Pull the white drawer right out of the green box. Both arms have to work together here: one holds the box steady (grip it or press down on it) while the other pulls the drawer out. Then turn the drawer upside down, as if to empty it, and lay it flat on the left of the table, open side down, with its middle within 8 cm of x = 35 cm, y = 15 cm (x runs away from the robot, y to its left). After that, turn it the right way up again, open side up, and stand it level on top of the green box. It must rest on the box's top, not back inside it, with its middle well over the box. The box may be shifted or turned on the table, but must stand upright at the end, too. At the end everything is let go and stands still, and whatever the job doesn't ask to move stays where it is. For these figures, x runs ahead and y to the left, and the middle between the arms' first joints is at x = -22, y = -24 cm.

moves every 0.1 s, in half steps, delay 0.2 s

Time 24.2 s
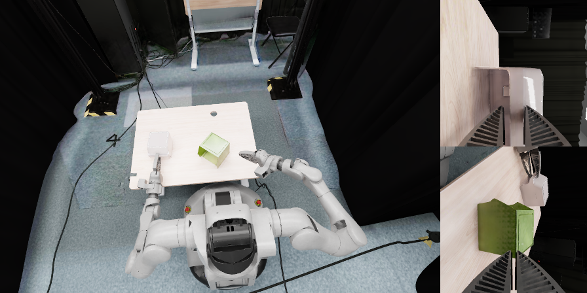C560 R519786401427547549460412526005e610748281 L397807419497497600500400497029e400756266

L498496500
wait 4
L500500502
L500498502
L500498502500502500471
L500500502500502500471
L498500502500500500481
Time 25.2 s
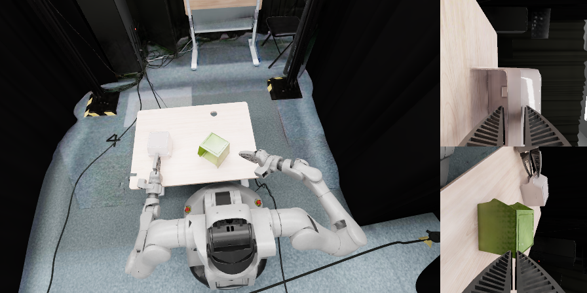C560 R519786401427547549460412526005e610748281 L397807419498496600500400496019e400756266

L500500502500500500482
L500500502500500500482
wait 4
L500498500
L500494500
L500488500
L498484498
L498486498
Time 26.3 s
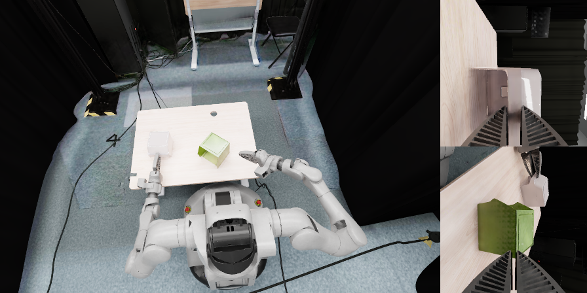C560 R519786401427547549460412526005e610748281 L397806419498496600500400496019e400756266

L498488498
L496492498
L496496498
L496498498
L496498500
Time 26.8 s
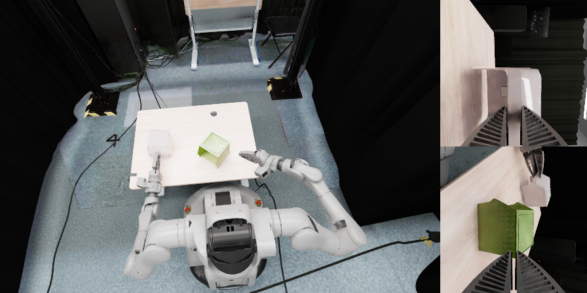C560 R519786401427547549460412526005e610748281 L398803419498496600500400496019e399755265

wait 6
L500494500
L500490500
L502478498
L502472498
L502464498500500502490
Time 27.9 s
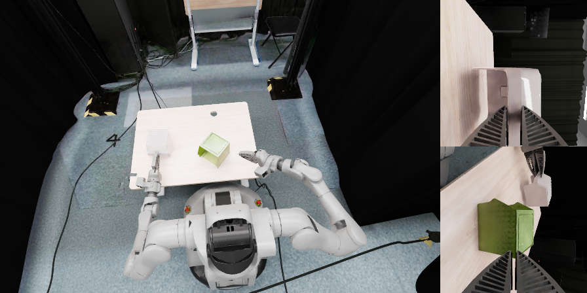C560 R519786401427547549460412526005e610748281 L397801419498496600500400496019e399755263

L504462498499500506490
L504456498500500518490
L506454497499502532490
L508452497500502548490
L512452497501502560490
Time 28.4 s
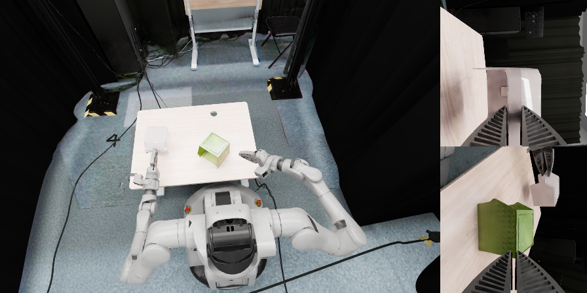C560 R519786401427547549460412526005e610748281 L397790419498496600513401496019e397751259

L518458496502504574490
L526462496501506584490
L537468495503508587490
L543470494505510587490
L549476492507512587490
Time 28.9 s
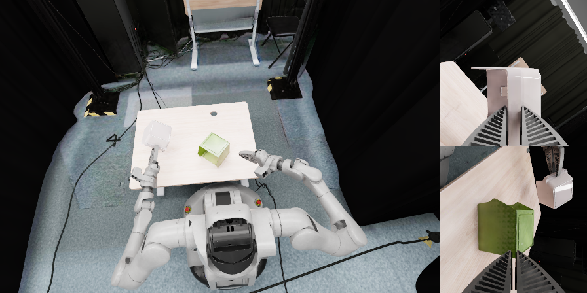C560 R519786401427547549460412526005e610748281 L403781419505496600573431493019e392745256

L553474492507512587490
L559476493509512587490
L565476491513514587490
L569480492515516586490
L571484492515516586490
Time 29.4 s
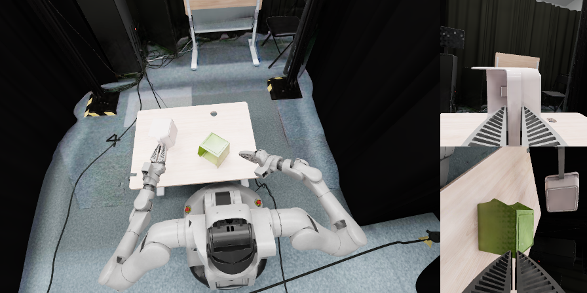C560 R519786401427547549460412526005e610748281 L415777417517497599599498483019e386738258

L571490492517516586490
L573496490519516586490
L571500492523516584490
L573502492525516582490
L571500494526516576490
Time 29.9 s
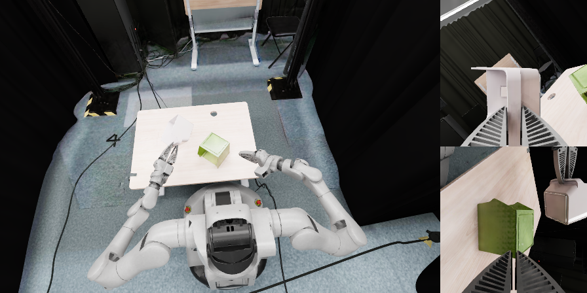C560 R519786401427547549460412526005e610748281 L434775415534501594561576477019e380730262

L571494496528516571490
L569494496525516556490
L564490497522514544490
L562490499516514529490
L560490499511514517490
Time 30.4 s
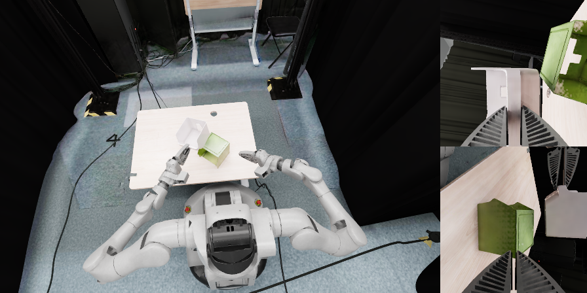C560 R519786401427547549460412526005e610748281 L452776413546504589506600492019e378728268

L556494499507512509490
L554498499504512504490
L548502498502512500490
L542508500502510500490
L534512501502508502490
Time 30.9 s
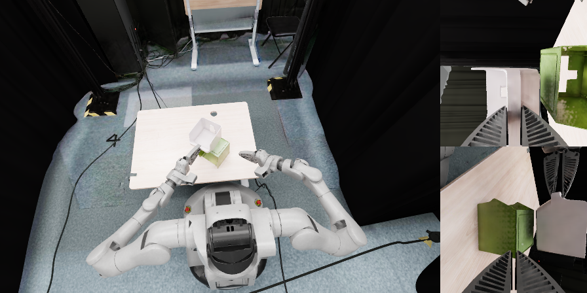C560 R519786401427547549460412526005e610748281 L466776411556504583499600496019e378730273

L528512502502506502490
L518510502
L512506501
L506504501
hold
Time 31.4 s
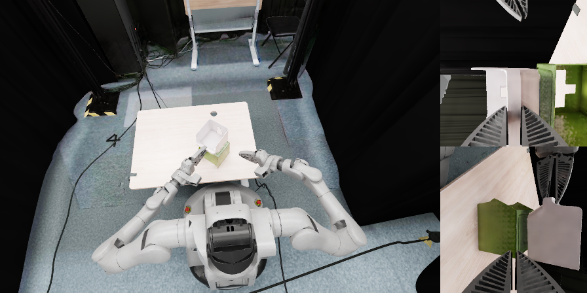C560 R519786401427547549460412526005e610748281 L473779411559504580498600496019e380734276

hold
hold
hold
hold
hold
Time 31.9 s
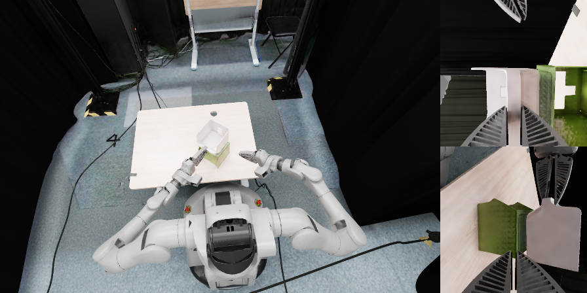C560 R519786401427547549460412526005e610748281 L473779411560504580498600497019e380735276

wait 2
L500504500
L500510500
L500510500
L502508500
L502508500
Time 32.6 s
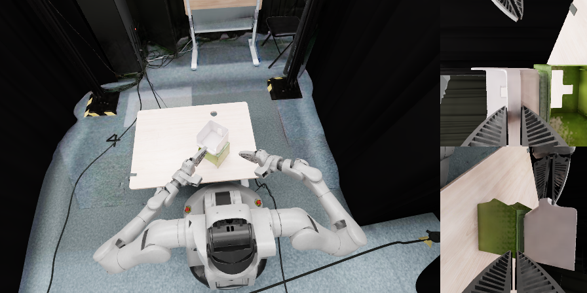C560 R519786401427547549460412526005e610748281 L472782411559505581497600496019e381735276

L502506500
L502502498
L504502498
L504500498
L504498498
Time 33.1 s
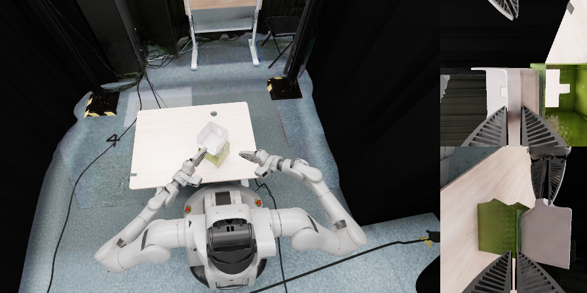C560 R519786401427547549460412526005e610748281 L472784411559505581497600497019e381736276

L502498498500502498519
L502498498500502498519
L502498498500502498517
hold
hold
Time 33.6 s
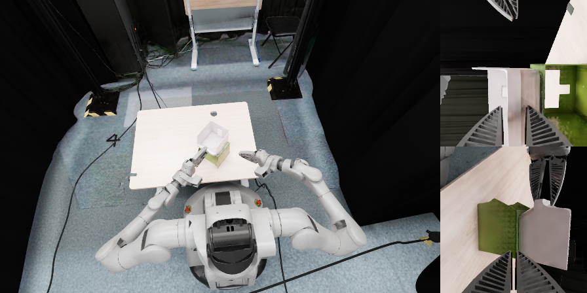C560 R519786401427547549460412526005e610748281 L473783411560504580498600497035e381737276

hold
hold
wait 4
L495500492
L489500485
L481500468
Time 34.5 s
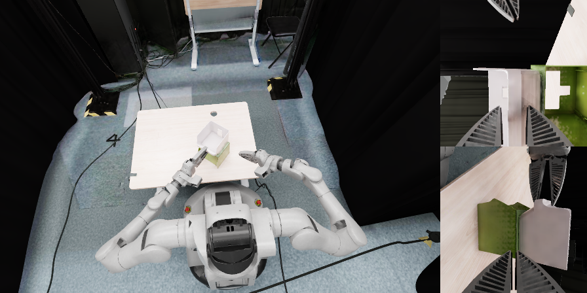C560 R519786401427547549460412526005e610748281 L472783411560503580498600497036e381735276

L474502456
L470506445498500502511
L467504441498500502511
L469502441498500500524
L473504444496500500519
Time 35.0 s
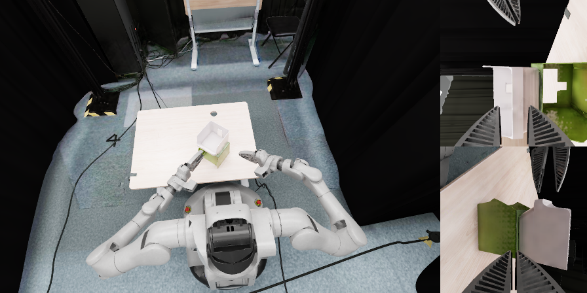C560 R519786401427547549460412526005e610748281 L465781402560503580498600498044e378727271

L480504456496500502520
L487506467496502502512
L494506481498500500507e502496482
L501506490e505508484
L500506496
